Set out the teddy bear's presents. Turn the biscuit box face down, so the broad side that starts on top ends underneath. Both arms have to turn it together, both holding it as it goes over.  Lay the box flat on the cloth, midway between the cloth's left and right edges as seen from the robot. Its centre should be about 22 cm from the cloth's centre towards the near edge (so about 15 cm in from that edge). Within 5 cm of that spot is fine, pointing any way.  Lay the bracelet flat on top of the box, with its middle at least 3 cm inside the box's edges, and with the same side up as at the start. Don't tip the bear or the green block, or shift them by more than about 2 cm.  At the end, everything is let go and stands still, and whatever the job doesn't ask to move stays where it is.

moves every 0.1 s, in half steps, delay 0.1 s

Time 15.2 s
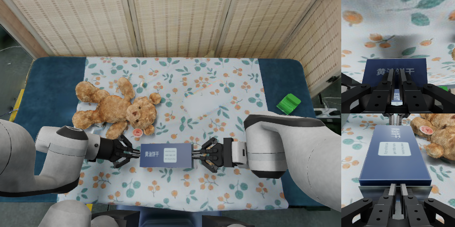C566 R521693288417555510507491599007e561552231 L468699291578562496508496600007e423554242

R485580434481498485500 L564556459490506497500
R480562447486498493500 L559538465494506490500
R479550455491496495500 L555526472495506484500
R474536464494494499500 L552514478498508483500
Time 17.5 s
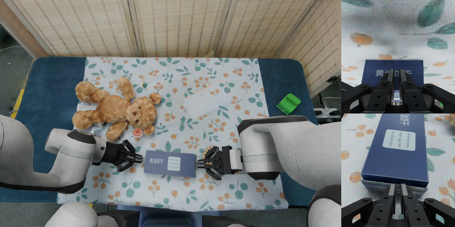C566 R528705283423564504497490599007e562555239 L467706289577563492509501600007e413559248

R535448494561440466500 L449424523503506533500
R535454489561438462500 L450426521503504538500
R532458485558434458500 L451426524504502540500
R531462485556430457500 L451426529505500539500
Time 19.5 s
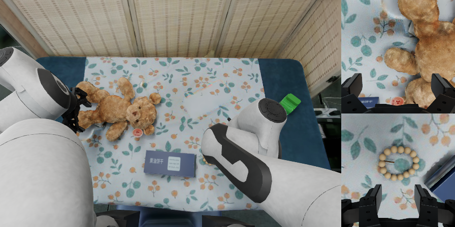C566 R545689297487599499425489435041e554550210 L424666318514599500511499599085e473559222

R521534502505464478500 L472496510500500525500
R520536501503478481500 L478500504498500521500
R518528500504490488500 L485502499497500514500
R513520500504496493500 L491504495497500510500
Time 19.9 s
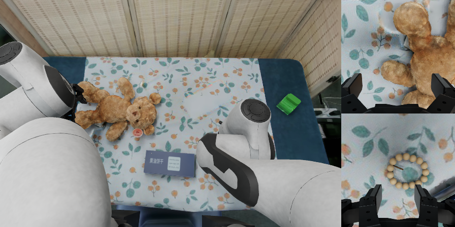C566 R546692297497600499439497421041e553550214 L420665320503600501511498599085e476561223

R512512499 L496504495496502507500
R510506498 L496506495497502505500e513508505
R510504498505500496500 L498506495
R510504498505500496500 L498506495
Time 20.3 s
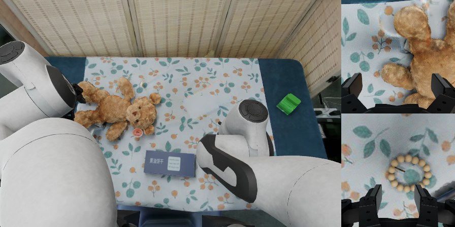C566 R547694298498600498439497421041e554550216 L420664320501600501511499599085e477561223

R511504497503500495500 L500506496
R511506497503500495500 L500506496
R509506496503500495500 L500508496
R510506494 L500508496
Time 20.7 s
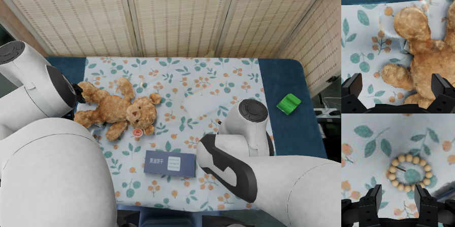C566 R547694298498600499440498420041e554550216 L420664320501600501511499599085e477561223

R510506494 L501508494
R510506494 L501508494
R510504494 L501508494
R510504494 L501508494
R509504496 L501508494
R507504495 L501506494
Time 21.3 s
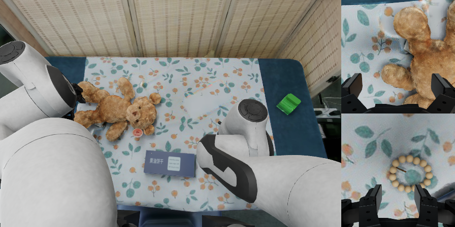C566 R547694298498600498440498420041e554550216 L420665320501600501511499599085e477561223

R507504495 L498506495
R507504495 L498502495
R507504495 L497502496
R505506494 L497500496
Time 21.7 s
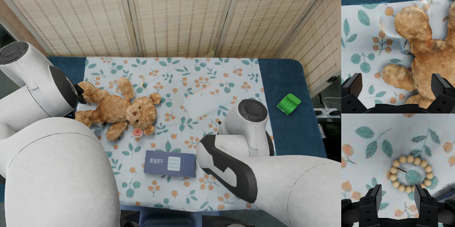C566 R547694298499600499440498420041e554550216 L420665320500600500511500599085e477561223

R504504493 L497500496
R503504495
R502502496
hold
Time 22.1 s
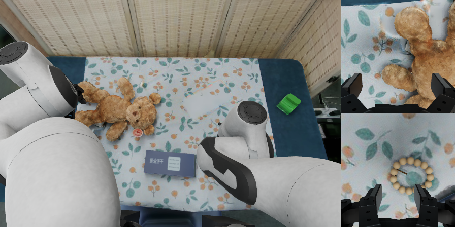C566 R548694297500600499439499420041e554550216 L420665320500600500511500599085e477562223

hold
hold
L502500496
L504502497
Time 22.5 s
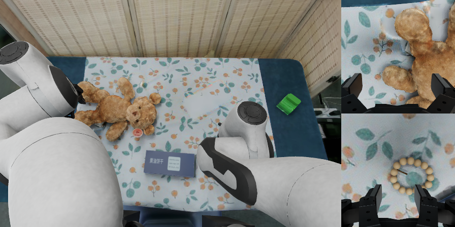C566 R548695297500600500439500420041e554550216 L419665320499600500511500599085e478562223

L504502497
L504502497
L504502497
L504500497
R504526505502506501500 L504500497
R506552510502512501500
R507556508500510500500
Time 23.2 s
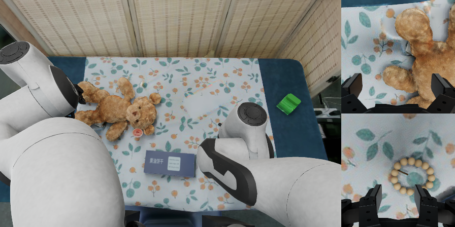C566 R548695298500600501438501421041e554550218 L419665320499600500511500599085e478562223

R502566505497508501500
R499566506496508503500
R496562507496506503500
R495554509496506503500
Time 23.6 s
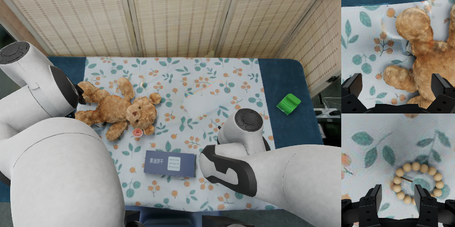C566 R550703298501600502435502424041e556551227 L419665320499600500511500599085e478562223

R496546512498504504500
R497538514
R502532514
R504530514
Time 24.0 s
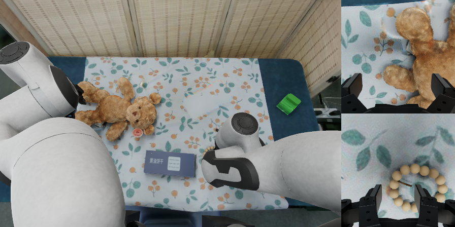C566 R549709297501600501434501425041e559553235 L420665320499600500511500599085e478562223

R503528511
R502528510
R500524509
R497518510
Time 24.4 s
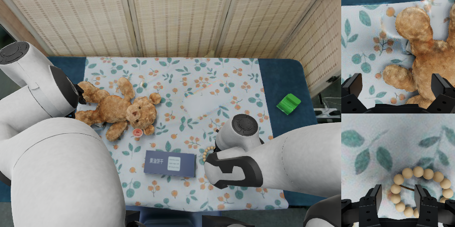C566 R549712298500600501434501425041e560555240 L420665320500600500511500599085e478562223

R497512510
R499508511
R499506511
R499506511
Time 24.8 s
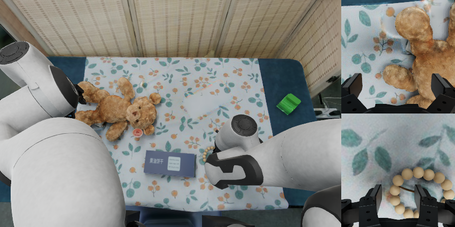C566 R549714298500600501434501425041e561556242 L420665320500600500511500599085e478562223

R500506509
R499506506
R500504504
R500504504
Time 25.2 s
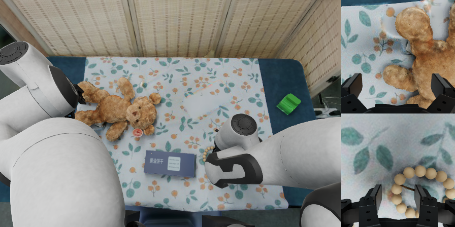C566 R549714298500600501434501425041e561556242 L420665320500600500511500599085e478562223

R500504504
R500504504
R500504504
R500504504
R500504504
R500504504
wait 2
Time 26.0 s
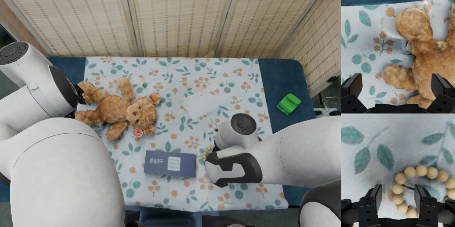C566 R549714299500600501434501425041e561556243 L420665320500600500511500599085e478562223

hold
hold
hold
hold
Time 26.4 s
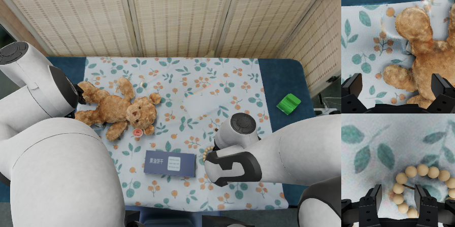C566 R549715299500600501434500425041e561556243 L420665320500600500511500599085e478562223

R501498498498502499460 L478498516
R501498498498502499460 L458496532
R501484498498500499462 L420492562
R499472497498500499471 L389490591
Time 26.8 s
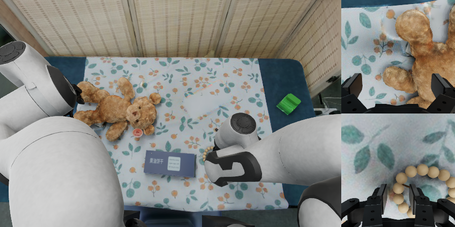C566 R549715299500600501433500426024e561556243 L417665320499600500510500599085e477562225

R491436495498500499480 L389492600
R483402493500500500488 L402492600
R455372487501498498488 L440494579504502493500
R430356479502496496488 L471494559504502493500
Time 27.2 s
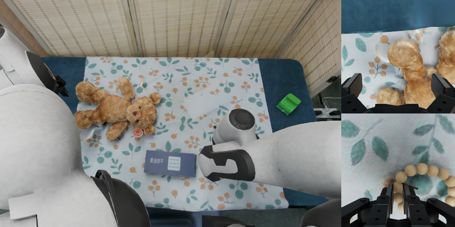C566 R545709300498600499432498427012e558554236 L401664329498600498510502599085e467559237

R395372467503494495490 L493494544
R369394461504494497490 L500496534
R354436455 L499496529
R346472453 L496494525
